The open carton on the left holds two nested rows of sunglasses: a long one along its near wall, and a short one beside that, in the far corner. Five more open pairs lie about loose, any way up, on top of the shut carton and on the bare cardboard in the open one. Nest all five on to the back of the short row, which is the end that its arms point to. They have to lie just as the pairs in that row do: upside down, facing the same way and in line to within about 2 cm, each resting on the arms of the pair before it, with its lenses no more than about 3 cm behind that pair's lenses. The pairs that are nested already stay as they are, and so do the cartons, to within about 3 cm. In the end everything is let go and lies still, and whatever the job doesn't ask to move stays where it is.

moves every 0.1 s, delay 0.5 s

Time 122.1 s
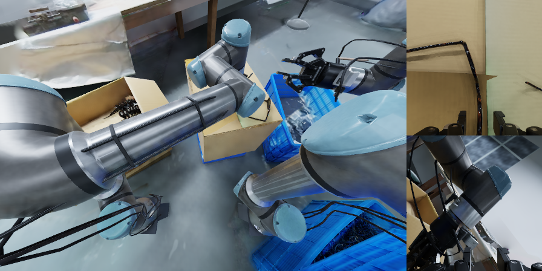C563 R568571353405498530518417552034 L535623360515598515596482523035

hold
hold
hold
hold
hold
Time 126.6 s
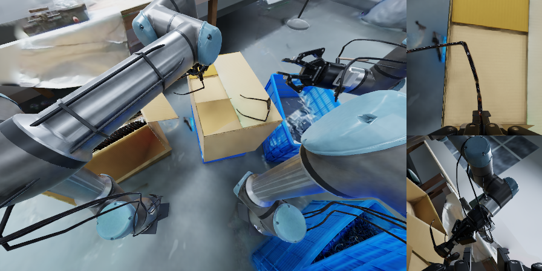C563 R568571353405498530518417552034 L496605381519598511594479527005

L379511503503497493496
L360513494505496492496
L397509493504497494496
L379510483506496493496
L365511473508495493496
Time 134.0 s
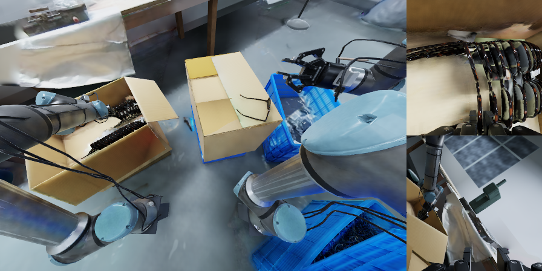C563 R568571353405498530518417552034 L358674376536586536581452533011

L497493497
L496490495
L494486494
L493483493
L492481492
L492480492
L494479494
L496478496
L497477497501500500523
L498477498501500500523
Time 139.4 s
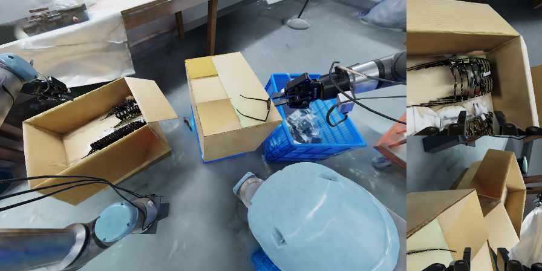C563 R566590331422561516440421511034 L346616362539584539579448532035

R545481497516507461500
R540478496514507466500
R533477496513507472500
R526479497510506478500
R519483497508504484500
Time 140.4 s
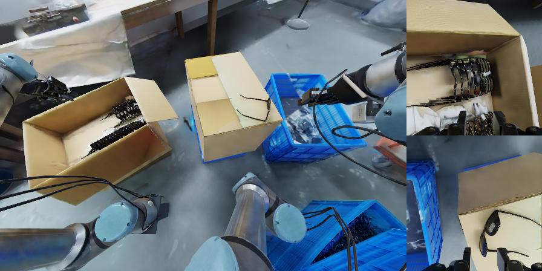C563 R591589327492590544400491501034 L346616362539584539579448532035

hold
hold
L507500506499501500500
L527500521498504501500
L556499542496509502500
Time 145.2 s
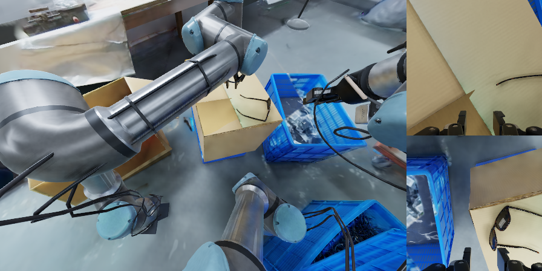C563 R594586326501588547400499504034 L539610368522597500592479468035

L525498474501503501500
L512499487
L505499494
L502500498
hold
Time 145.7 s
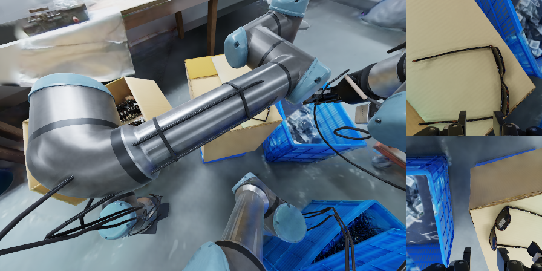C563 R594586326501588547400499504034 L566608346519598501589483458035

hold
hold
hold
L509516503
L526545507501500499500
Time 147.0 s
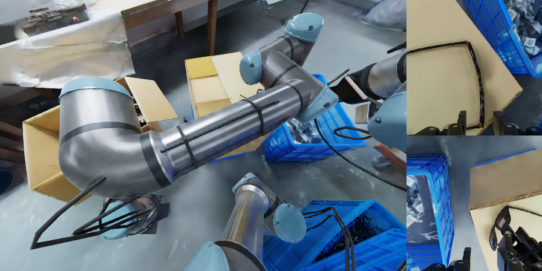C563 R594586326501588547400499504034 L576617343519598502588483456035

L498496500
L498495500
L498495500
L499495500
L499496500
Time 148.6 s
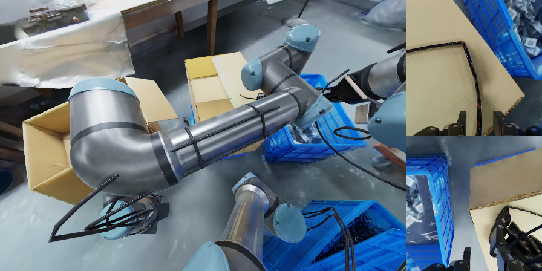C563 R594586326501588547400499504034 L579623343520598502588483456035

hold
hold
hold
hold
hold
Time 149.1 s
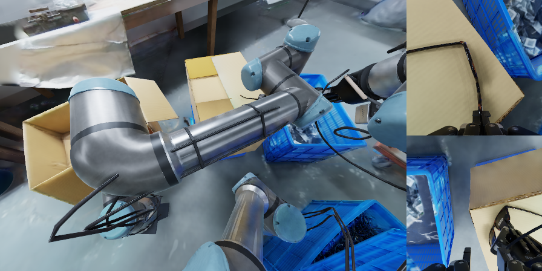C563 R594586326501588547400499504034 L579623343520598502588483456005

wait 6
L486487508500499500496
L451455525499496499496
L405415541498492498496
L412418537498492498496
L381396538498490497496
L408421526499492497496
L393413521498491497496
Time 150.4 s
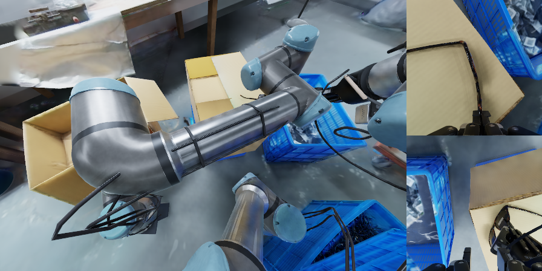C563 R594586326501588547400499504034 L578623344520598501588483456005

L420435513499493497496
L427442509499494498496
L450460504500496498496
L468474502
L482484500
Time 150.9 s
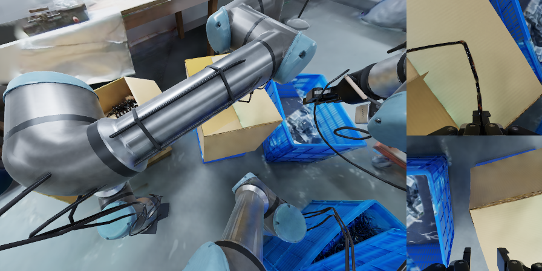C563 R594586326501588547400499504034 L550599355521598500591480464005

L491491500
L496494500
L498496500
L500498500
hold
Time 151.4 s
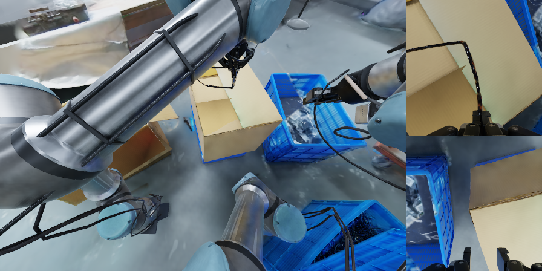C563 R594586326501588547400499504034 L531584358523597500593478470005

hold
hold
hold
hold
hold
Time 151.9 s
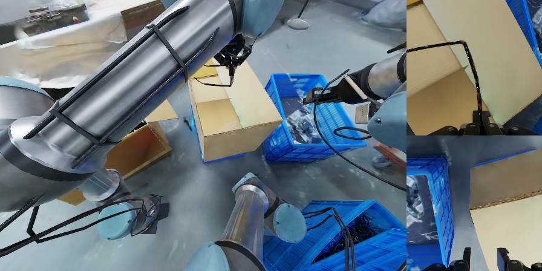C563 R594586326501588547400499504034 L529582358524597501593478470005

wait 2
L496502503
L484504512499498500496
L464509525499496499496
L440514541498492498496
L413521554498489496496
L386525563498486495496
L404520551498489495496
L384523552499487494496
L364527550499485493496
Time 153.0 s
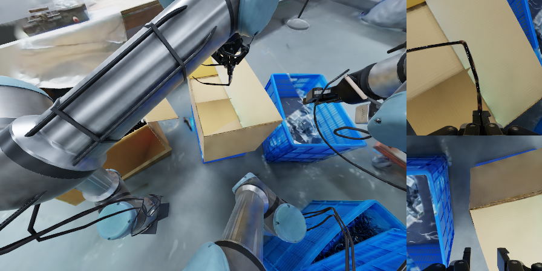C563 R594586326501588547400499504034 L526583360524597501593477472005

L387522538500487495496
L364526536500484494496
L398519523500488495496
L371524520501486494496
L401518512501489495496
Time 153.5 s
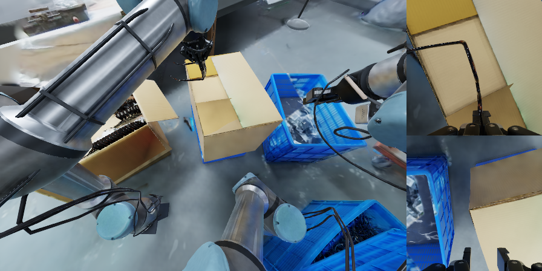C563 R594586326501588547400499504034 L497590377528596502595472484005

L372524507502486494496
L401518503502489495496
L373523495503486494496
L352527484504483493496
L377522484504486495496
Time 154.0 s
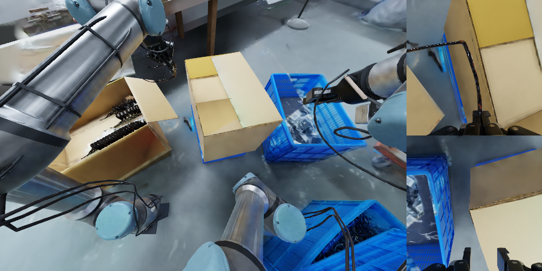C563 R594586326501588547400499504034 L465596387533594506594467496005

L363525472505483494496
L400518476504488496496
L388521464505486495496
L381523454506485495496
L404518460505487496496
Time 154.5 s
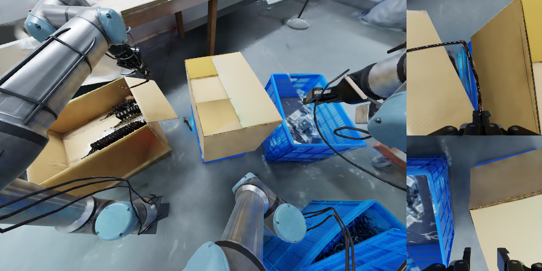C563 R594586326501588547400499504034 L425604389537592514592461510005

L401519452506486497496
L406518448506487497496
L411518445506487497496
L422516448506488498496
L441512458505491498496
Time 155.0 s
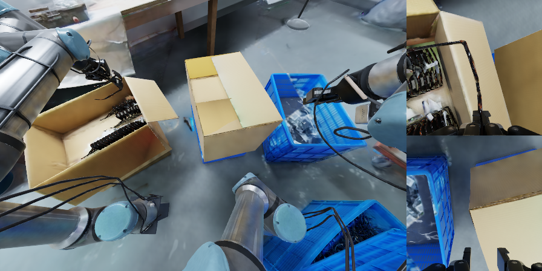C563 R594586326501588547400499504034 L393610382539589523588456520005

L462508471503494499496
L479504483502497499496
L489502490
L495500495
L498500497
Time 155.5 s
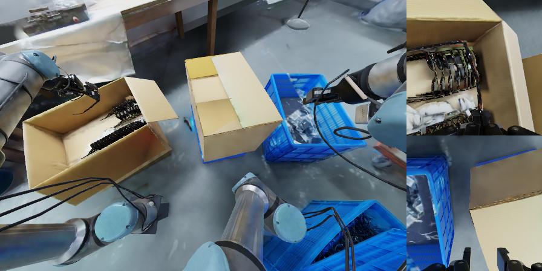C563 R594586326501588547400499504034 L361616366538586534582452530005

L499500498
hold
hold
hold
hold
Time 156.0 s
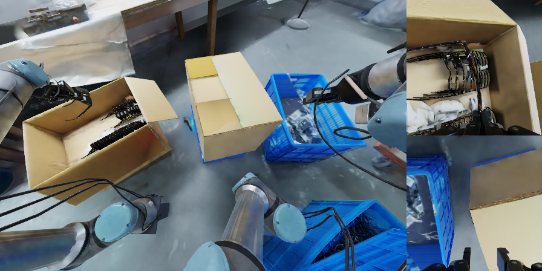C563 R594586326501588547400499504034 L354618360537585538580450532005

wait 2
L499511505
L495539515
L490578526499500501496
L489616533
L491601527
L494615524
L497612517
L500599512
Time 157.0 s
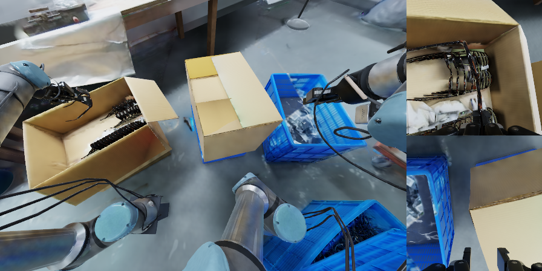C563 R594586326501588547400499504034 L353621361538585538580450532005

L501572507
L501546504
L501525502
L500513501
L500507501
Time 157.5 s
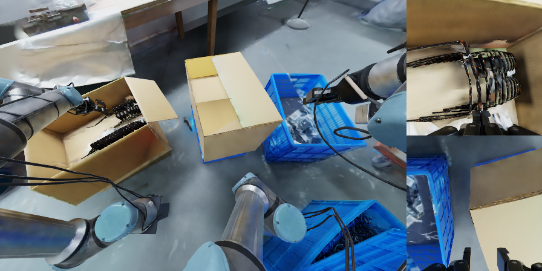C563 R594586326501588547400499504034 L351653369537585537581451532005

L500504501
L500502500
hold
hold
hold
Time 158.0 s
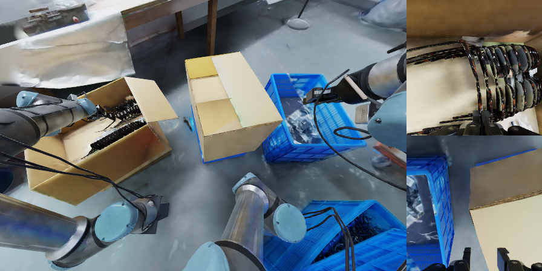C563 R594586326501588547400499504034 L351667370537585537581451532005

hold
L503504502
L505509504
L506512505
L507514506
L506513506
L505512505
L504510504
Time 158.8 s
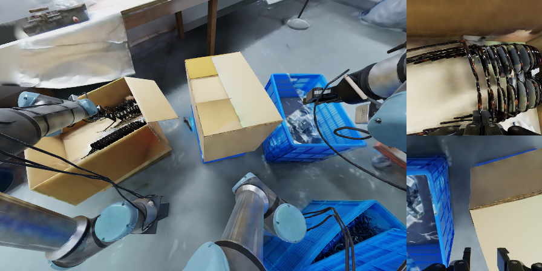C563 R594586326501588547400499504034 L351668370537585537581451533005

L503508503
L502506502
L502504502
L501502501
hold
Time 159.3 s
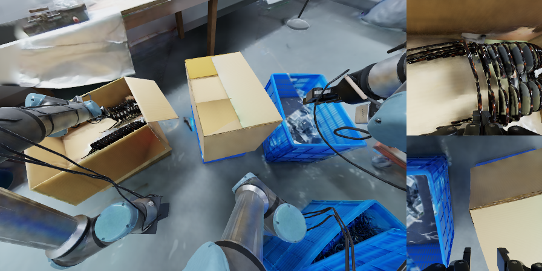C563 R594586326501588547400499504034 L353672372537585537581451533005

L500501500500500501514
L500500500500500501507
L500500500500500501507
L500500500500500500507
hold
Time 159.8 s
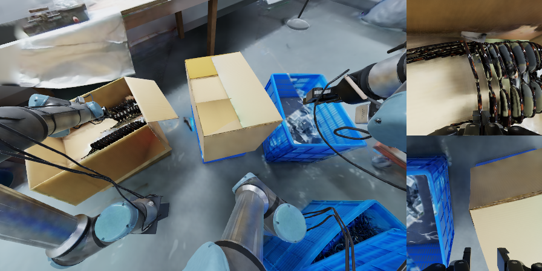C563 R594586326501588547400499504034 L353673373537585537581451533005

hold
hold
hold
hold
hold
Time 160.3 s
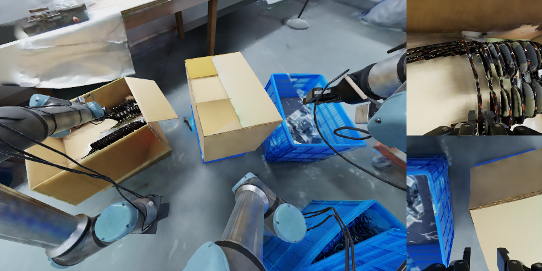C563 R594586326501588547400499504034 L354674373536586537581452533013

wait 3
L499498500
L499497499
L497494497
L496491496
L495487494
L494484493
L493482492
L492481492
L494480494
L496479496
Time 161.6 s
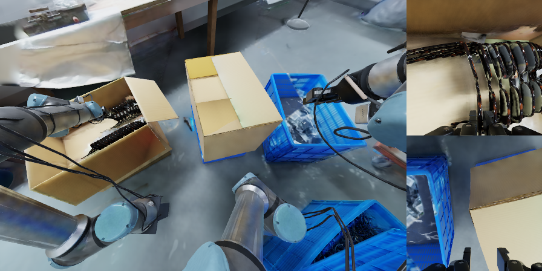C563 R594586326501588547400499504034 L353672372537585537581451533011

L498478498500500500523
L499478499500500500523
L500483499500500500523
L500488500500500500523
L500493500500500500514
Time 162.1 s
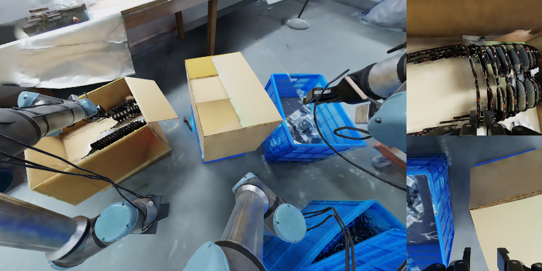C563 R594586326501588547400499504034 L351667370537585537581451533011

L500497500
hold
hold
L498494499
L493479498
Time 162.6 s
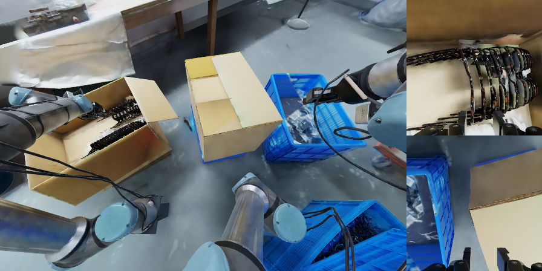C563 R594586326501588547400499504034 L351662370537585537581451533034

L487456495
L481431491501500499500
L477409484501500498500
L477395477502500497500
L479390472502500497500
L484398470502500497500
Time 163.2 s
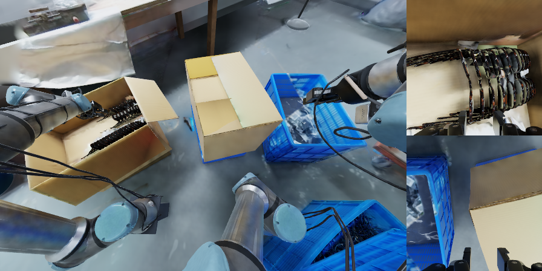C563 R594586326501588547400499504034 L350659370537585537581451533035

L489419474
L494446481
L497468488
L499484494
L499492497
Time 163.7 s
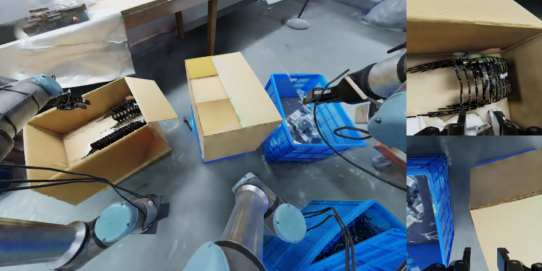C563 R594586326501588547400499504034 L343633365538584538580449532035

L500497499
hold
hold
hold
hold
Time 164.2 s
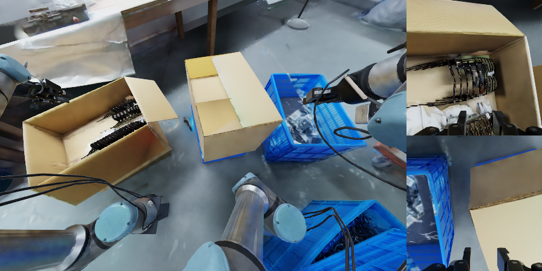C563 R594586326501588547400499504034 L341617359540583539579448531035

hold
hold
hold
hold
hold
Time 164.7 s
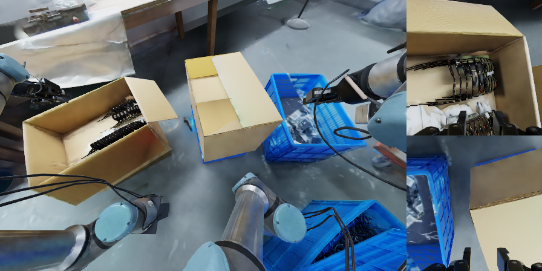C563 R594586326501588547400499504034 L341616359540583539579447531035

hold
hold
hold
hold
hold
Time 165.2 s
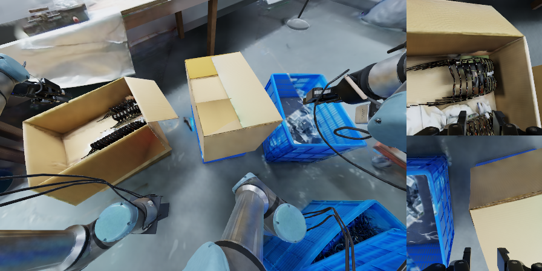C563 R594586326501588547400499504034 L341616359540583539579447531035

done
